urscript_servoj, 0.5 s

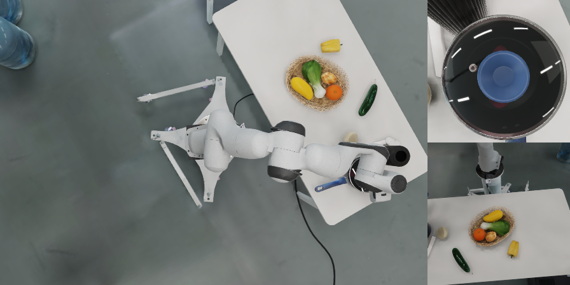R joints -10 31 -8 -94 5 124 22, 651 -205 222, -1 0 -100, 4 -100 0, 76. Camera -52 -3 2008, 2 0 -100, 100 -7 2
servoj([-0.1814, 0.5383, -0.1459, -1.6361, 0.0916, 2.1638, 0.3916])
rq_move(6)

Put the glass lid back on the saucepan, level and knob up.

servoj([-0.1816, 0.5451, -0.1457, -1.6259, 0.0919, 2.1611, 0.3957])
rq_move(1)
